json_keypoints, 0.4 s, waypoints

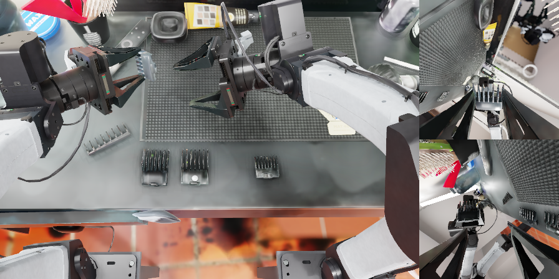R 310 33 149, 1 93 -36, -48 -31 -82, 76. L 344 127 156, 57 -76 -32, 57 8 81, 47. Camera 7 3 701, 34 -1 -94, -1 -100 1
{"right": {"points": [309.1, -79.3, 192.6, 333.5, 47.5, 188.6, 287.2, 17.9, 110.4]}, "left": {"points": [275.6, 218.0, 195.1, 363.1, 130.1, 183.6, 324.6, 124.5, 129.0]}}

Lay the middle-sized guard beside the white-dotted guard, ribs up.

{"right": {"points": [309.8, -71.4, 188.6, 345.0, 53.1, 203.0, 284.9, 38.5, 123.4]}, "left": {"points": [264.3, 201.4, 175.1, 341.3, 105.1, 170.6, 306.0, 95.9, 126.6]}}
